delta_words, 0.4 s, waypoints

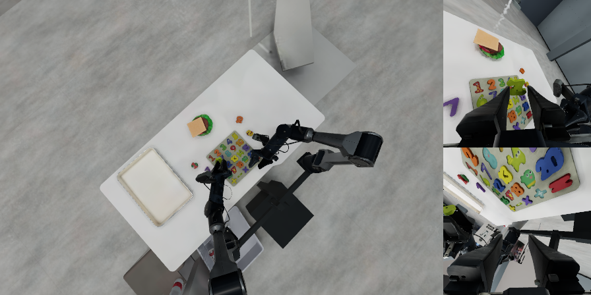R 163 810 13, -45 64 -63, 88 45 -16, 46. L -4 796 23, 12 46 88, 68 -68 26, 33. Camera 943, 0 99 12, 100 0 0

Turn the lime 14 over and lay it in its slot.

R left 24 up 46 near 8 tipnear 15 cw 12 tipleft 6 open 1 L right 66 up 32 near 35 tipaway 7 cw 11 tipright 15 close 5
